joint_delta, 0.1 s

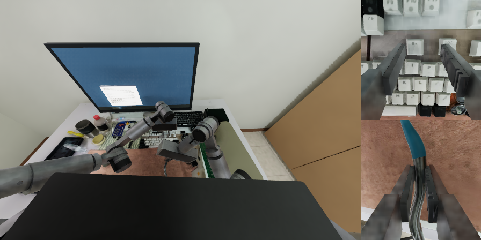R joints 130 -117 -117 -91 19 118 53, 335 67 124, 6 42 -91, -5 -90 -42, 10. L joints -125 -110 137 -71 -8 105 -57, 552 105 32, 11 1 -99, 9 -100 0, 33. Torso joints 568. Base. Head 0 50. Camera 145 -3 666, 66 1 -75, 3 -100 1

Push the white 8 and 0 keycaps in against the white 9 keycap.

R536481453545477523485490 L491485501524500492495541 B500500500
